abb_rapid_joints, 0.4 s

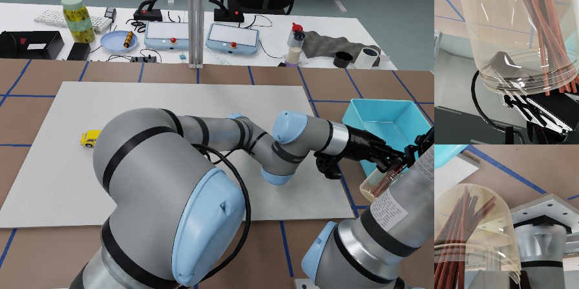R joints 40 -66 95 -58 -95 -3, 301 -557 169, -62 61 -50, -70 -71 0, 4. L joints -138 -147 -69 18 42 180, 339 -497 229, -14 -96 -23, 97 -9 -22, 18. Camera 4 2 711, 61 -9 -79, -5 -100 7
T_ROB_R: MoveAbsJ [40.0,-66.2,94.6,-57.7,-94.8,-3.3], vmax, fine, tool0;
T_ROB_R: g_MoveTo 4.0;
T_ROB_L: MoveAbsJ [-137.9,-147.3,-69.0,18.3,41.5,180.3], vmax, fine, tool0;
T_ROB_L: g_MoveTo 17.9;

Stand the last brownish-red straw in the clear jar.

T_ROB_R: g_MoveTo 0.0;
T_ROB_L: MoveAbsJ [-136.6,-144.1,-72.9,18.8,40.3,180.9], vmax, fine, tool0;
T_ROB_L: g_MoveTo 17.5;
